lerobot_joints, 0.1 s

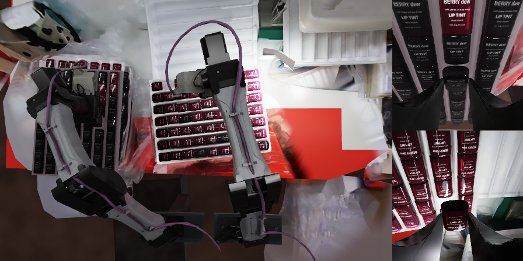R joints 14 129 119 -70 -4 -84, 472 -43 194, 16 11 -98, 98 12 17, 31. L joints 33 135 119 -70 2 36, 365 388 144, 7 1 -100, -4 -100 -1, 30. Camera 295 -2 939, 4 6 -100, 0 -100 -6
{"right_j1.pos": 13.6, "right_j2.pos": 129.2, "right_j3.pos": 119.5, "right_j4.pos": -69.7, "right_j5.pos": -3.7, "right_j6.pos": -83.8, "right_grip.pos": 35, "left_j1.pos": 33.4, "left_j2.pos": 135.4, "left_j3.pos": 119.3, "left_j4.pos": -70.3, "left_j5.pos": 2.2, "left_j6.pos": 35.9, "left_grip.pos": 35}

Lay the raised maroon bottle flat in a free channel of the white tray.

{"right_j1.pos": 9.5, "right_j2.pos": 127.8, "right_j3.pos": 113.5, "right_j4.pos": -66.6, "right_j5.pos": 0.8, "right_j6.pos": -89.6, "right_grip.pos": 32, "left_j1.pos": 33.4, "left_j2.pos": 135.0, "left_j3.pos": 118.7, "left_j4.pos": -70.3, "left_j5.pos": 2.2, "left_j6.pos": 36.0, "left_grip.pos": 31}
